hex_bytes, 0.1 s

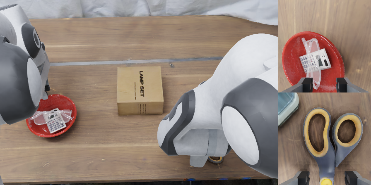R 180 851 404, 0 100 -2, -17 -2 -99, 48. L -301 770 545, 19 93 -30, -12 33 94, 31. Camera 874, 0 82 57, 100 0 0

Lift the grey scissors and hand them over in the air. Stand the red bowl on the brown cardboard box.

7FC8018068008008005CF7F18207FA8258327FD8FA
